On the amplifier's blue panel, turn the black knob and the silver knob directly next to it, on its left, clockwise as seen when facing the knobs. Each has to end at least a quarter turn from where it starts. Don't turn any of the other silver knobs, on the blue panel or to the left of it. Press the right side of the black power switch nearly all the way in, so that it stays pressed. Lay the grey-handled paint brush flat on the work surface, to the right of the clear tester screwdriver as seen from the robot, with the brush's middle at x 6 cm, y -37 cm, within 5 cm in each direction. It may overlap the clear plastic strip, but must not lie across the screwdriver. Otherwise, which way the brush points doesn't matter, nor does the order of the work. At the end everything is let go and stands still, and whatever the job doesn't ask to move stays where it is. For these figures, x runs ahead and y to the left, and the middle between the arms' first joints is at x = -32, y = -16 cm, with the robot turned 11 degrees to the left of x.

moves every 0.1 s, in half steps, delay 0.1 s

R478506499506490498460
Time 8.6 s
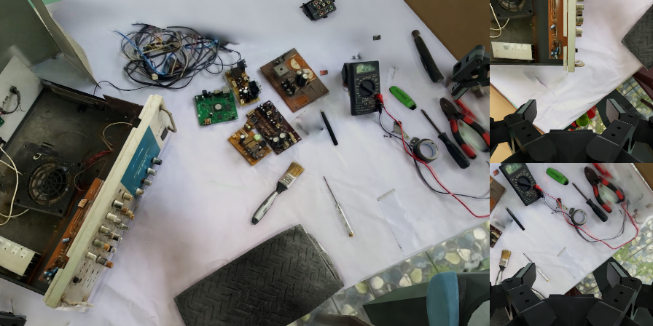C568 R596636330501600502595500469085 L417638254498600498595501468085

R454514497512480497460
R408530494520466495460
R368544492524456493490
R332556488531446492460
R304566486533440490460
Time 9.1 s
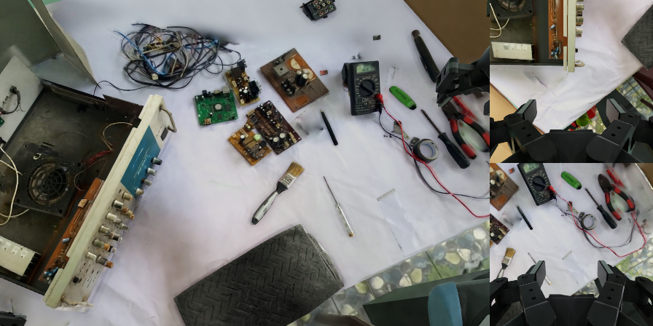C568 R586638330502599510598500481056 L417638254498600498595501468085

R289574483537434488472
R281580482541430488476
R277584482543424487480
R275586482545422487491
R277590484547418487500
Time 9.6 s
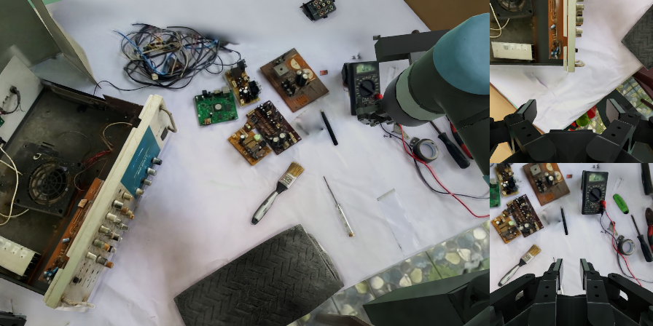C568 R552649330500594533598493519021 L417638254498600498595501468085

R277592484547418485500
R278598486547416485500
R280602488547416485500
R284606491547418485500
R286610493547418485500
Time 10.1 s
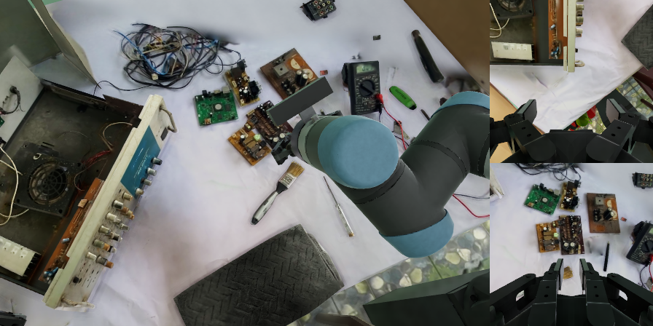C568 R518663329487584553581477555021 L417638254498600498595501468085

R290614497547422487500
R292620501545424487500
R307624506543428487500
R319626511541432486500
R347618513537438488500
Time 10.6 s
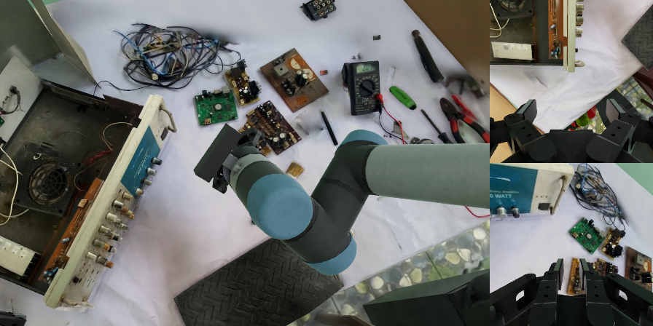C568 R489678330471573562555459573021 L417638254498600498595501468085

R371610514535442490500
R401592512527454492500
R427576512520464493500
R453554507512476495500
R472536504506486496500
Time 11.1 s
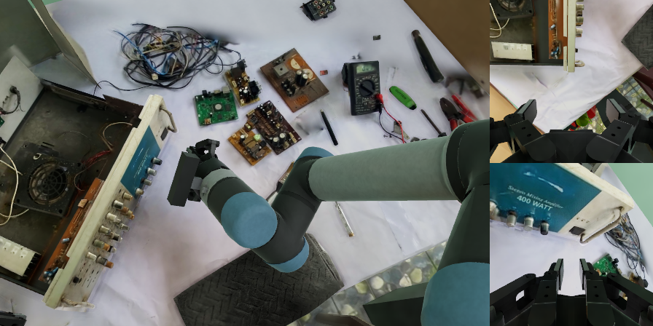C568 R470693333456563564531444577021 L417638254498600498595501468085

R486522501504492498500
R494514500
R498508500
R500506500
R500506500
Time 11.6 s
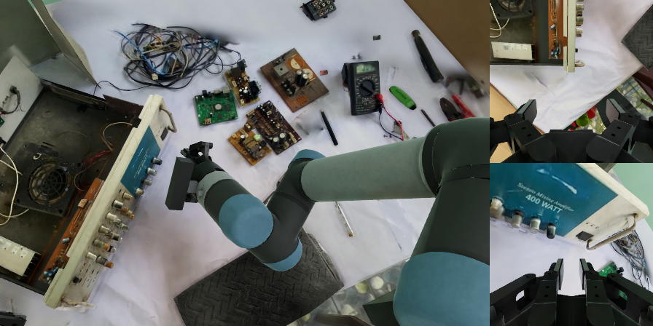C568 R468695333454562563528442577021 L417638254498600498595501468085

hold
hold
hold
hold
hold
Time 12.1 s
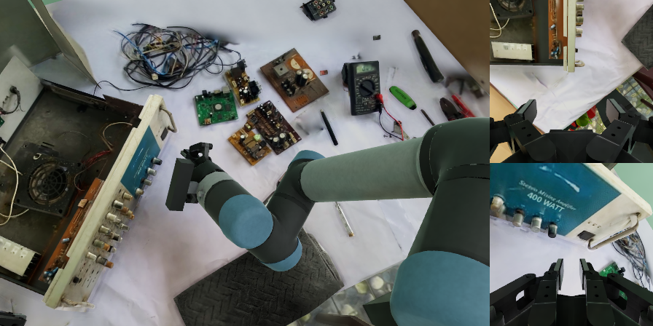C568 R468696333454563563527442577021 L417638254498600498595501468085

hold
R484514499
R468528498
R446544499
R430554500
R428548502
R432538504
R450524505
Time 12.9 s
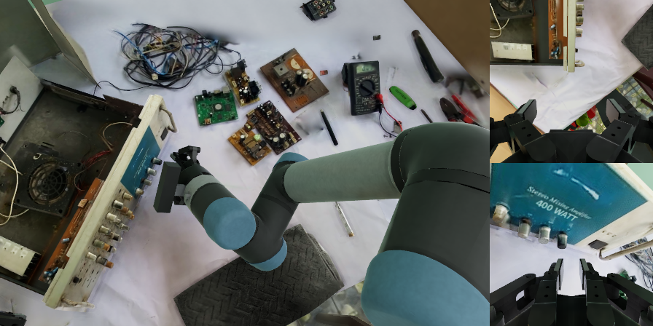C568 R460702333454562563528442577021 L417638254498600498595501468085

R464514504
R478508501
R486504499
R492502498
R496500496
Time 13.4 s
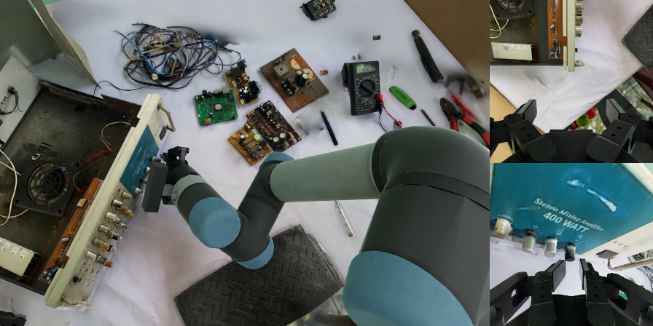C568 R455704334454562563528442577021 L417638254498600498595501468085

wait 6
R500500502
R498500504
R498500504
R498500504
R498500504496500502479
R498500504494500502479
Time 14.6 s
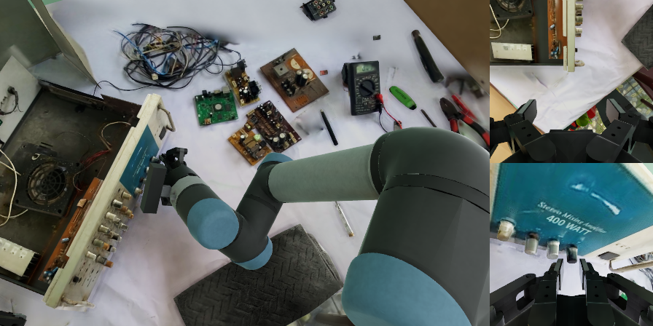C568 R455704334454563563527442577021 L417638254498600498595501468085

R498500504492500503479
R498498502492500503490
R498496500488498505486
R498498500484498507486
R498498500475498509486
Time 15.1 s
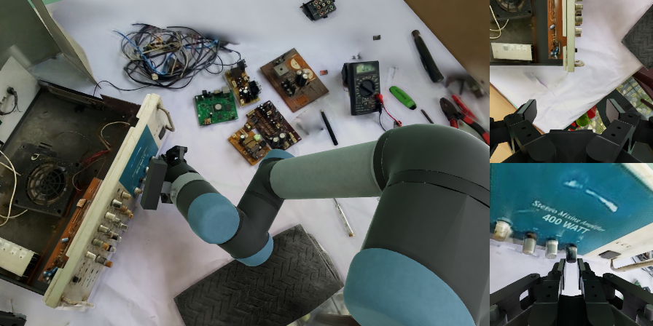C568 R454705334453565561528446579014 L417638254498600498595501468085

R500498500467500512490
R500498498459500516490
R500498498451500517490
R500498498447500519490
R500498498443500521490
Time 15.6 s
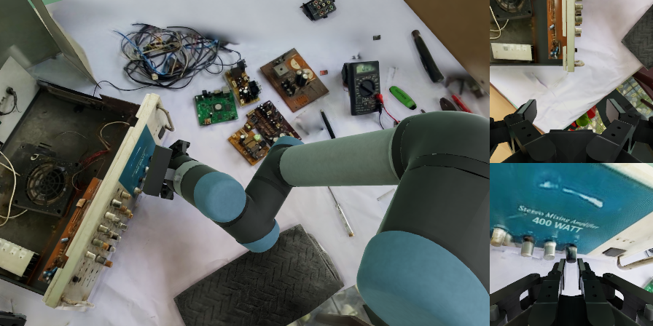C568 R454705335448572546531465588014 L417638254498600498595501468085

R502498498441500520490
R502498498441500520490
R502498498441500520490
R502498498441500520490
R502498498443500521490
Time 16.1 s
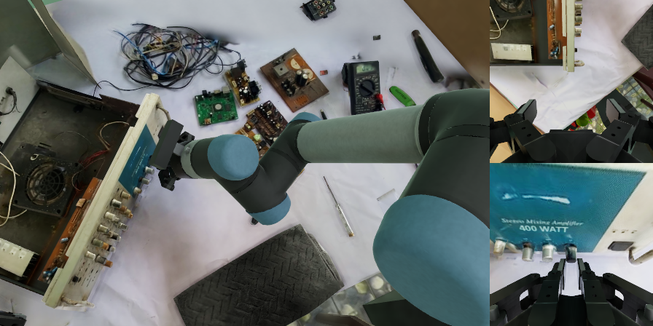C568 R454705334440577523533497594014 L417638254498600498595501468085

R502498498445500519490
R502498498451500517490
R502498498455500515490
R500498500463500514490
R500498500469500512490
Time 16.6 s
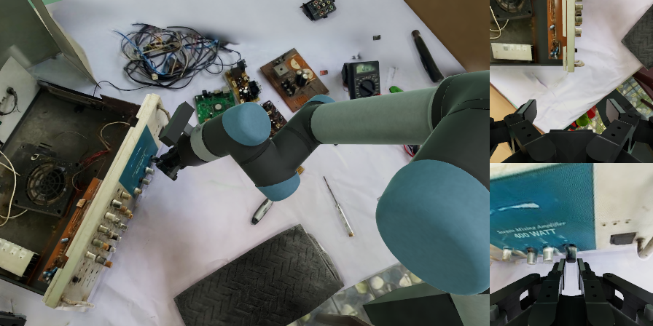C568 R454705334433574503532525591014 L417638254498600498595501468085

R500498502475500510514
R500498502479500509508
R500498500486500505508
R502498500492500503508
R510498497504500498507
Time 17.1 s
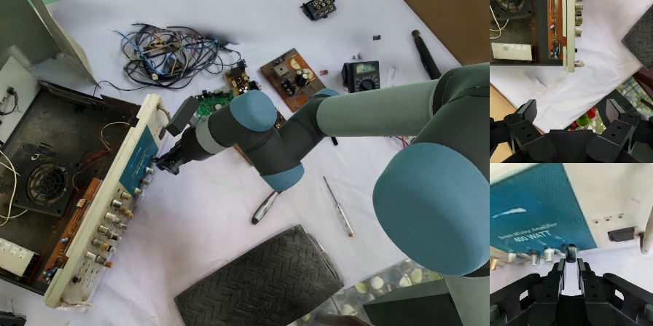C568 R454705334430571495531537588025 L417638254498600498595501468085

R516498495516500495500
R520498493547500485500
R520496493574500474500
R514496495602500466500
R510494497621500459500
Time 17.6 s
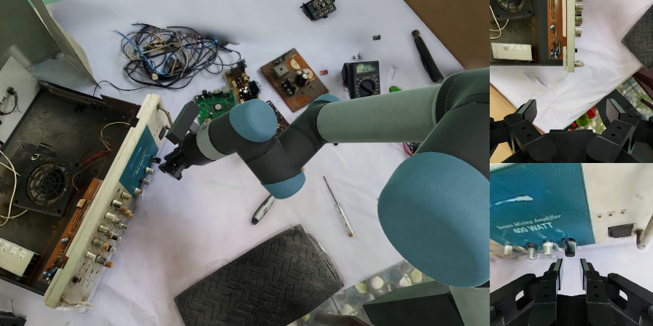C568 R457706334434575506533521592021 L417638254498600498595501468085

R504490498625500458500
R500488500625500456500
R492490502600500464500
R484492503576500473500
R482494503547500483500
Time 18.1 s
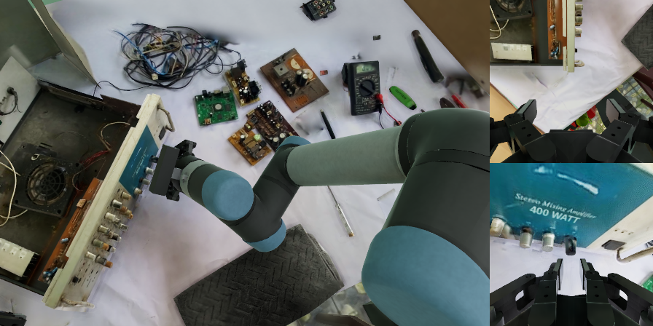C568 R457705334451568555529453583021 L417638254498600498595501468085

R480496503527500492500
R486498501514500495500
R490498501508500498500
R494498500
R496500500
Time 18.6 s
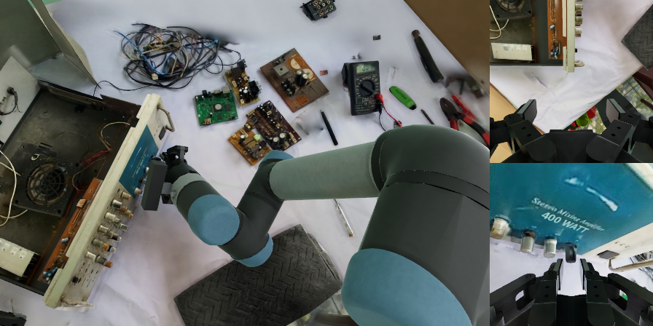C568 R455705335454563562527443578021 L417638254498600498595501468085

hold
hold
hold
hold
hold
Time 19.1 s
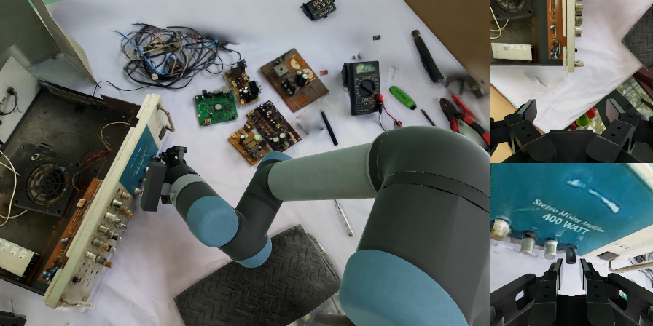C568 R454705335454563563527442577021 L417638254498600498595501468085

hold
hold
R500500500496500500479
R500500502494500502479
R500500502494500502479
R500498502494500502490
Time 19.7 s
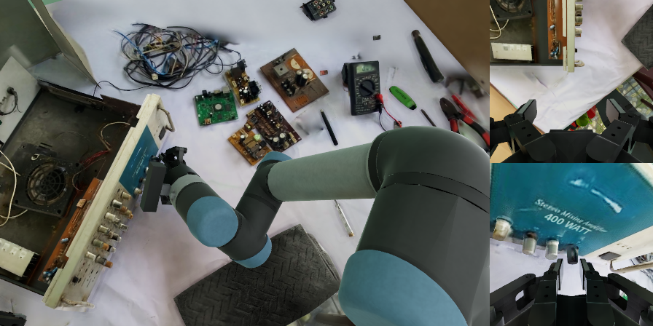C568 R454705335454563562527443578018 L417638254498600498595501468085

R500498500492500503486
R500498500488500505486
R502498500482500507486
R502498500475500509490
R502498500469500510490
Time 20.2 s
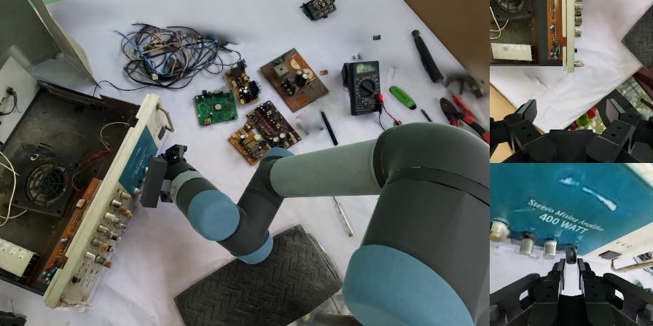C568 R454705335453565559528448580014 L417638254498600498595501468085

R502498500465500512490
R502498500461500514490
R502498500459500514490
R502498498459500516490
R502498498459500516490
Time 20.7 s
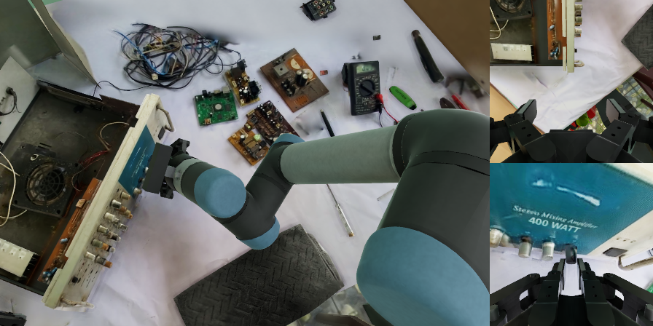C568 R454705335448572545531467589014 L417638254498600498595501468085

R502498498459500516490
R502498498459500516490
R502498498459500514490
R502498498461500514490
R502498498465500512490
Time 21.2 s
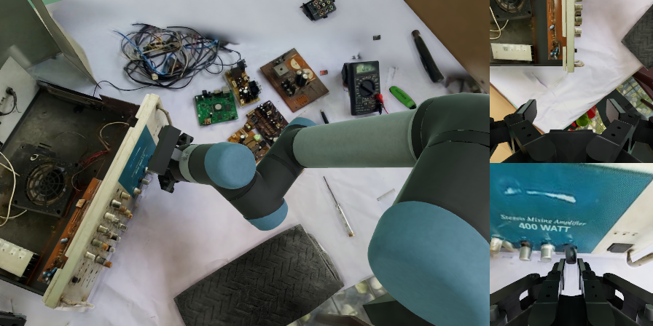C568 R454706335443576531533486593014 L417638254498600498595501468085

R502498498467500510490
R502498500473500508490
R502498500476500507490
R502498500482500507514
R502498500486500505507
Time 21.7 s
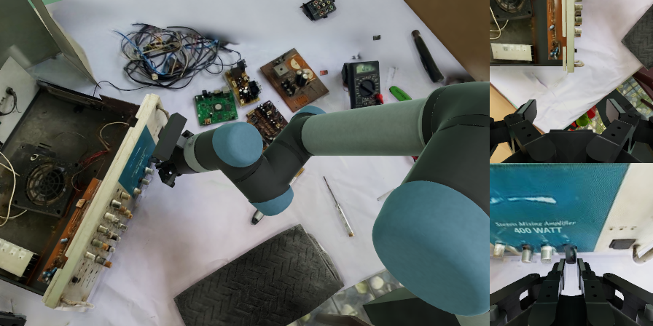C568 R454706335438577518533504594014 L417638254498600498595501468085

R504498498490500503507
R506498498494500502507
R516496493494500502506
R527496490494500502500
R524490473473500508519
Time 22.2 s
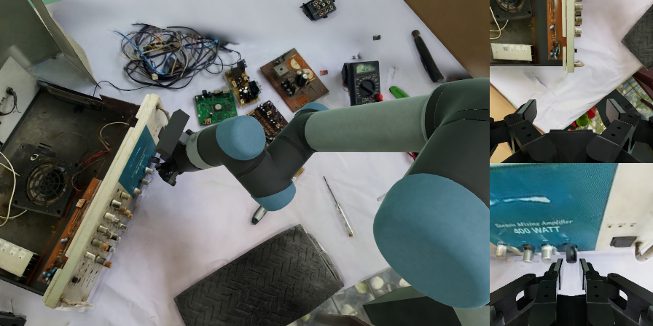C568 R454706334437576515533508594021 L417638254498600498595501468085

R517484459455500517519
R499478446434500524519
R486474439420502529519
R475476450428502524512
R470480466443502519500
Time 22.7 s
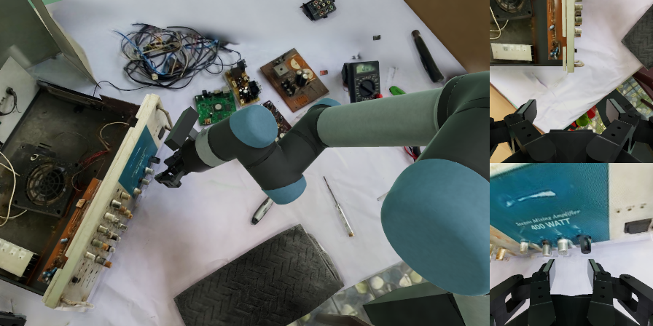C568 R455704328431572497531533589040 L417638254498600498595501468085

R471486482463500512500
R472492496478500507500
R482496501488500503500
R488500503494500502500
R494500504
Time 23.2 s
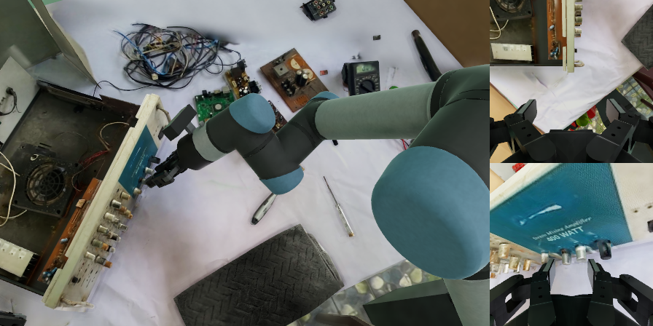C568 R451702324426565483528552581040 L417638254498600498595501468085

hold
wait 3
R498502500498502502500
R496502496496502502500
R495504492492502503500
R495504490488500505500
